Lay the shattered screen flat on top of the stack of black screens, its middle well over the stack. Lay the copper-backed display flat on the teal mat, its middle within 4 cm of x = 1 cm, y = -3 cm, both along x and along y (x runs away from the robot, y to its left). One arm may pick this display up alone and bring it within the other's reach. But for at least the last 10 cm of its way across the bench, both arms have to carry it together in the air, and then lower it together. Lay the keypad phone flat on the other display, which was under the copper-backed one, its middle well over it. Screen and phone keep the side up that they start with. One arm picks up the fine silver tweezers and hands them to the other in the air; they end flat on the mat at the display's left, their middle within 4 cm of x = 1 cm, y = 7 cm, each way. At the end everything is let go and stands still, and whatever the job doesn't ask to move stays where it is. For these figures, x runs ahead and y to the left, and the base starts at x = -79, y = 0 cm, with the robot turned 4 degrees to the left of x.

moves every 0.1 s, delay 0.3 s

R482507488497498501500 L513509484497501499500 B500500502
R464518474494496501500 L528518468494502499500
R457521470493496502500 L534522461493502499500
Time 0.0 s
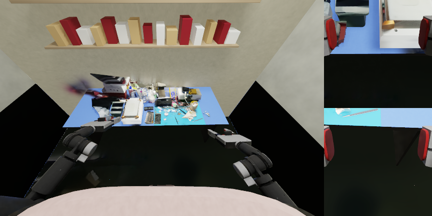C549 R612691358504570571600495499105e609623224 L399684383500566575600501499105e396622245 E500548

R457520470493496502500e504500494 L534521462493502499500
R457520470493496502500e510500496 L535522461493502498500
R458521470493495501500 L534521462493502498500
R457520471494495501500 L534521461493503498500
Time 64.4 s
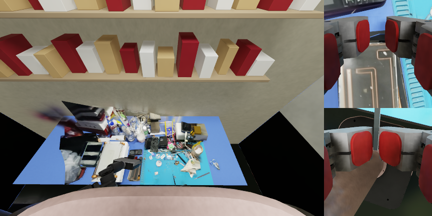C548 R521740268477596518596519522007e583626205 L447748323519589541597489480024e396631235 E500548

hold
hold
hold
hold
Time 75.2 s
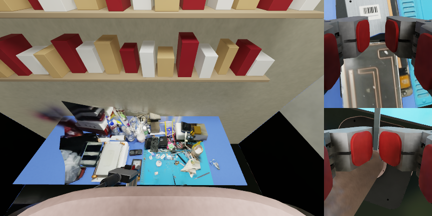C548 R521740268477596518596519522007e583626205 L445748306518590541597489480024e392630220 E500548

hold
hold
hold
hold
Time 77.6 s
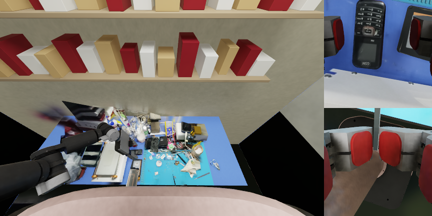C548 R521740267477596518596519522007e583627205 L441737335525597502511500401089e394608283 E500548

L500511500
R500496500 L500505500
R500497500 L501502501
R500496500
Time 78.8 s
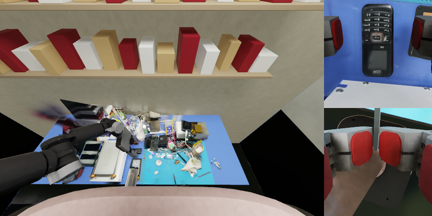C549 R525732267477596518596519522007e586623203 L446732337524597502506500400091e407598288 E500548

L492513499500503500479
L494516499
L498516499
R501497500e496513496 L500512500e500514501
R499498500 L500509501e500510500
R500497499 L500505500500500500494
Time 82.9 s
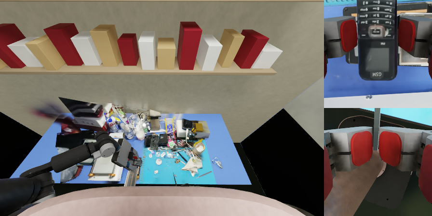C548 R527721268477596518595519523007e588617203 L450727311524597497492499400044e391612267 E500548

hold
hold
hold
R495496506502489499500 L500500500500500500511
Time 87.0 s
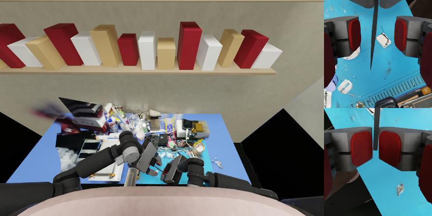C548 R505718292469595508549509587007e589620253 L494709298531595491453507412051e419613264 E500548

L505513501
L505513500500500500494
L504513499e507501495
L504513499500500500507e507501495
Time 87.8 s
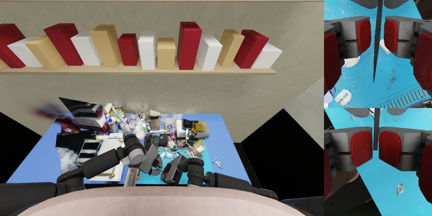C548 R505718292469595508549508587008e589620253 L496717298531595491453507412018e422612264 E500548

hold
hold
L500501500500500500506
hold
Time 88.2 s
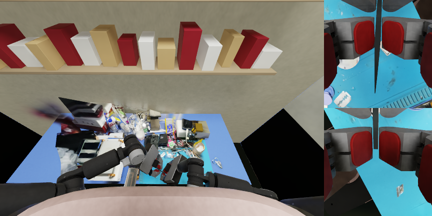C548 R505718292469595508549508587008e589620253 L497717298531595491453507412007e423612264 E500548

L500500500500500500505
hold
L500501500500500500505
L500501500500500500506
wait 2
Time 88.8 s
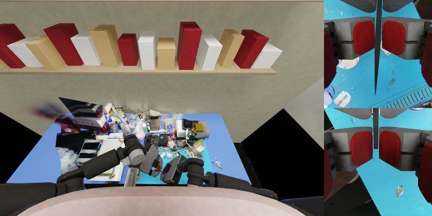C548 R505718292469595508548508587008e589620253 L497717298531595491453507412007e423612264 E500548

hold
hold
hold
hold
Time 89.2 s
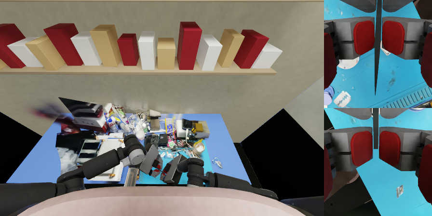C548 R505718292469595508548508587008e589620253 L497717297531595491453507412008e423612264 E500548

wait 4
R501501500500500500511
R501501499500500500511
R501500499500500500511
R501500500500500500514
R501501500500500500512
R501501499500500500513
R513497492
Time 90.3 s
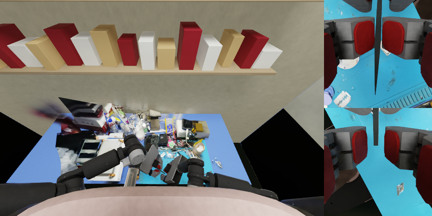C548 R506719292469595508549508587024e590620253 L497717297531595491453507412008e423612264 E500548

R526494486500500500505
R521494492495509501507
R510494501490519503512
R500493509487524505511 L495501501498488500500
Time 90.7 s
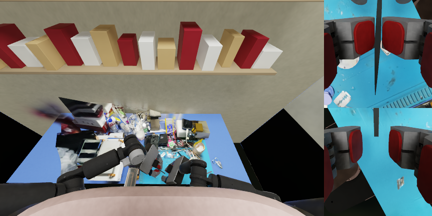C548 R509718290469595508549508587033e592621251 L497717298531595491453507412008e423612264 E500548

R496494511486526505517 L491501503495475501500
R494494514486527505511 L488503501494472501500
R493494514486526505514e491496508 L489502501494472501500
R493495514486526505512e492496508 L488502501494472501500
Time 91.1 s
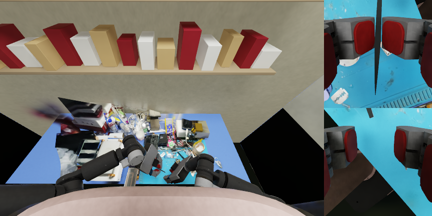C548 R513715291466594503570523567051e594621249 L496716298532595494465506407008e422614261 E500548

R494496514487526504510 L489502501494473500500
R494498511486526503511 L489502501494473500500e493506488
R495499509484525503511 L489502502493472501500e494505490
R496499507482524501509 L487503502494473501500
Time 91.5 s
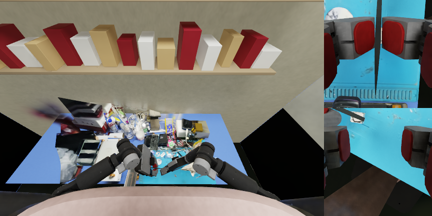C548 R510712296460592498588539528069e589620251 L490717300532595499507496400008e421617253 E500548

R497500506481523499509 L489502502494472501500
R496500506480522499508e496483533 L489502501494472501500
R497500506480522499507e501481536 L490501502494473500500e499503490
R501501507481522498508 L489502501494473500500e496503493
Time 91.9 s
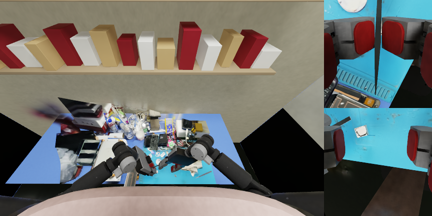C548 R509712300456589491589542484084e584616257 L485718301530595503547488413008e420619247 E500548

R500501506480523498509 L488503502494473501500
R498500506480523499508 L491504501494472501500
R499500506481522498508 L493504501494472501500
R500501505480522498508 L495512500496484500500e494522502
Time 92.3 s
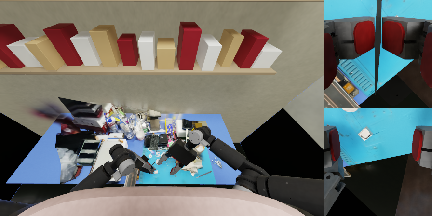C548 R508713301452585478575526439096e582606272 L480719302527596507582481446008e422620242 E500548

R502502506479522498506e510514517 L496519500499496500500e484534508
R502506505488512499500e509521507 L494522502e487528506
R503505503496501500500e502513502 L500519501e493517505
R500502502 L500515501
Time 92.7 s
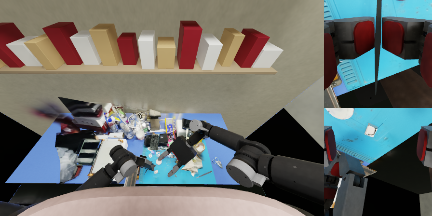C548 R506711303444578473548503412106e581595284 L476722301524597507593479469008e423622241 E500548

R499502502e501500497 L500512500e493497504
Re502498497 L500509500e492492505
Re502498496 L499508500e494491504
Re502497496 L499505500e497491502
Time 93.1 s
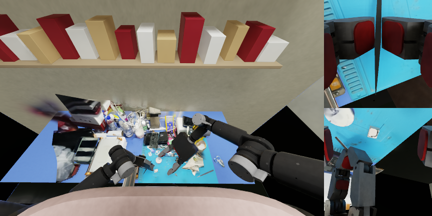C549 R505707303444577471546500411106e581595286 L476723302524597508593479469008e418625242 E500548

Re502497496 Le499491501
Re502497496 Le499491501
Re501497496 Le499491501
Re501498496 Le500490501
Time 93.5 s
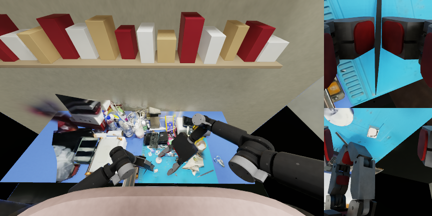C549 R505707303444577471546500411106e582595286 L476725302524597508593480469008e416625243 E500548

Re501498496 Le500490501
Re501498496 Le500490501
Re501498496 Le500490501
Re501498495 Le500491501
L500499501500500500510
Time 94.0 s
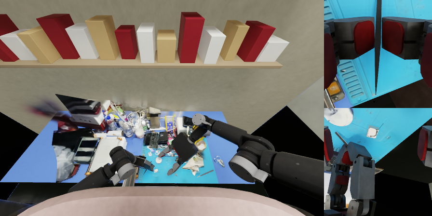C549 R505707303444577470547500412106e582595286 L476725302524597508593480469008e416625243 E500548

L500498500500500500510
L500498500500500500512
L500499500500500500509
L500499500500500500513e494501504
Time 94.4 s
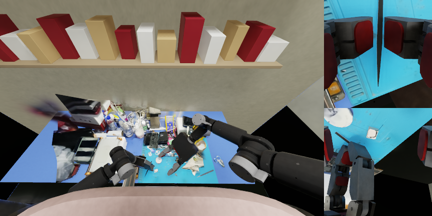C549 R506707303444578471547500412106e582595286 L475725302524597508593480469014e416625244 E500548

L500498500500500500510e494501505
L498484498500501500505
L498471494
L488473485503497501511
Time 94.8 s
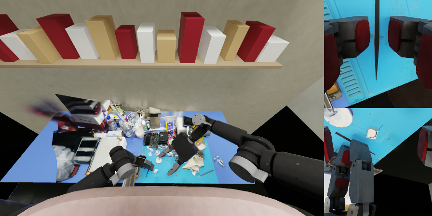C549 R506707303444578471547500412106e582595286 L477723301525597508593479469032e415625243 E500548

L476480475506494504514
L465493463507493505521
L461499461508492505516e487499425
L457503457507491506522e489490419
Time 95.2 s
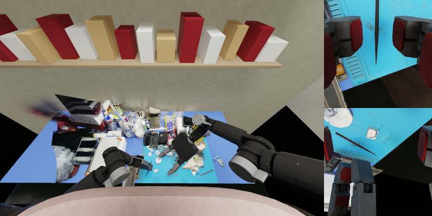C549 R506707303444578471547500412106e582595286 L472714298522597512594482471045e413626237 E500548

L459503457507490505516
L458505458508491506522
L459505459508492506516e482466433
L477511474504496503506e498474456
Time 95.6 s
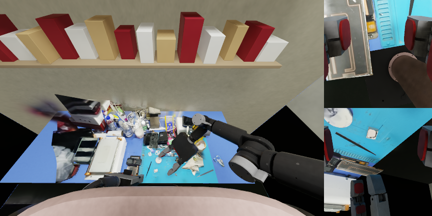C549 R506707303444578471547500412106e582595286 L452713281510595528599494484080e407623206 E500548

L491517487
L498513498
L499511500e509498497
L499506500e510497496
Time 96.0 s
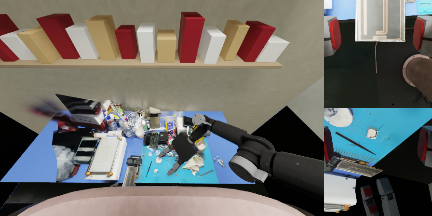C549 R506707303444578470547500412106e582595286 L442716271503593535600500491096e401615188 E500548

L498502499
hold
hold
hold
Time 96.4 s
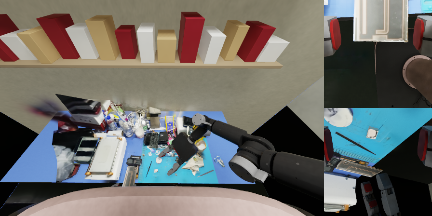C549 R506707303444578471547500412106e582595286 L442719271503593535600500492096e403614187 E500548

L502512498499501501500
L504524496499502501500
L502522498
L499516500
L499507500500500500479e504499498
L499502500500500500479e505497496
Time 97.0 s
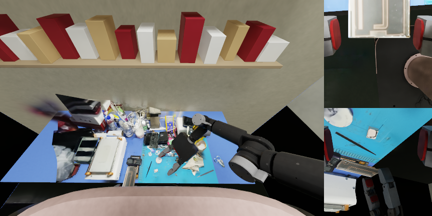C549 R506707303444578471547500412106e582595286 L443726270503594535599501490096e403615188 E500548

L500501499500500500506
L500501500500500500505
hold
L500500500500500500511
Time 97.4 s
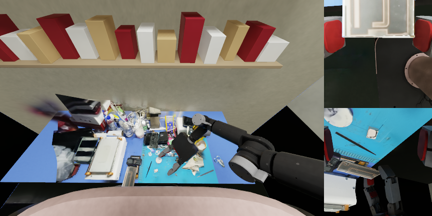C549 R506707303444578471547500412106e582595286 L443728270503594535599500490072e404615188 E500548

hold
hold
L500500500500500500508
hold
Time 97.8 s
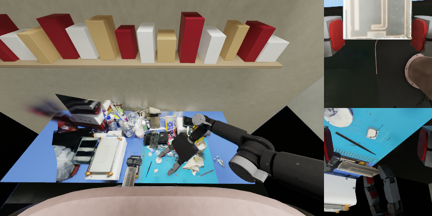C549 R506707303444578471547500412106e582595286 L443728270503594535599501490072e404615188 E500548

L500501500500500500507
hold
hold
L500500500500500500508
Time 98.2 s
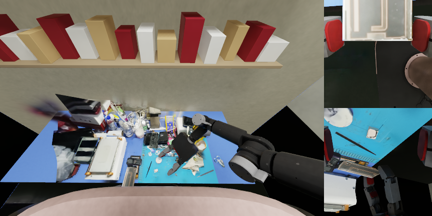C549 R506707303444578471547500412106e582595286 L443728270503594535599500490076e404615188 E500548

hold
L500501501500500500506
hold
hold
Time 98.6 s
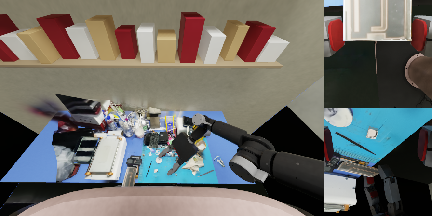C549 R506707303444578471547500412106e582595286 L443728270503594535599500490074e404615188 E500548

L500500500500500500506
hold
hold
hold
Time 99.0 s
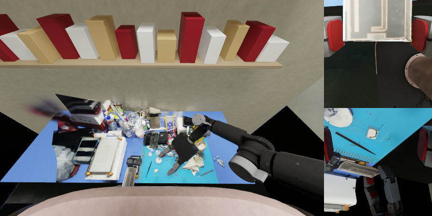C549 R506707303444578471547500412106e582595286 L443728270503594535599500490074e404615188 E500548

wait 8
L500495500
L500489500
L501479500
L501472499
L502483499e509492491
L501496499e507495495
hold
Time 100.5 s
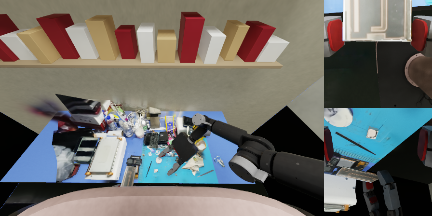C549 R506707303444578471547500412106e582595286 L442721270503594535599501489074e405614186 E500548

hold
hold
hold
L510496505500505500500
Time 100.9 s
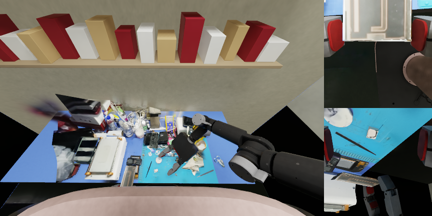C549 R506707303444578471547500412106e582595286 L443718270503594535599500490074e407612185 E500548

L520491510500510500500
L521493512500519499500
L519497511500527499500e488512515
L517499511501529500500e487513519
L517500511501528500500
L517500511500529500500
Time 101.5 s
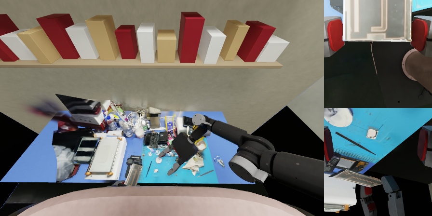C549 R506707303444578471547500412106e582595286 L451716273513594532592500461074e404617191 E500548

L518499512500529500500
L518499513501529500500e492514539
L517499513501529500500e497511540
L510499509500515499500
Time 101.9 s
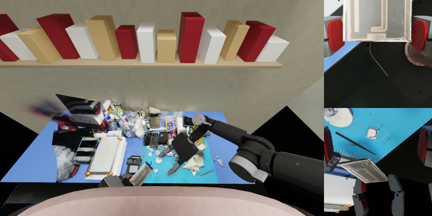C549 R506707303444578471547500412106e582595286 L457716276524594525572500430074e398622202 E500548

L502499505500503500500
hold
hold
hold
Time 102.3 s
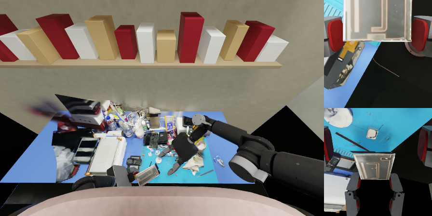C549 R506707303444578471547500412106e582595286 L463715280531594517547500412074e396626215 E500548

hold
R487503495
R475505490
R470506486500498500500
R470506486
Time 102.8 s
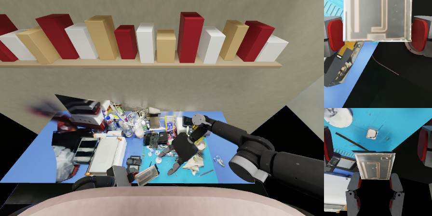C549 R504708302444578471546500411106e580595285 L463716280530594516547500412074e396627215 E500548

R472508488 L501502501
R475506488
R479508490500499500489
R482507490500499500489 L499497499
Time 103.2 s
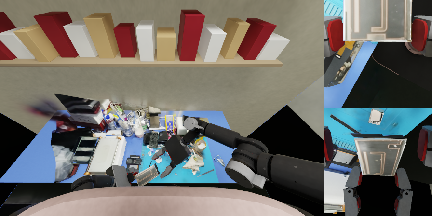C549 R494708298445578470548500412106e577596285 L465715281530594516547500412074e399628216 E500548

R490505494500500500496 L501498500
R498501497500500500492 L500497500
L500497499
R500501500500500500507 L499497500
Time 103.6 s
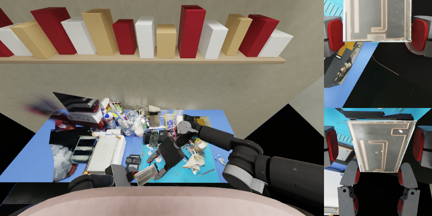C548 R486706296445578470547500412086e571594285 L464710284530594516547500412074e398626219 E500548

L499498500
hold
hold
hold
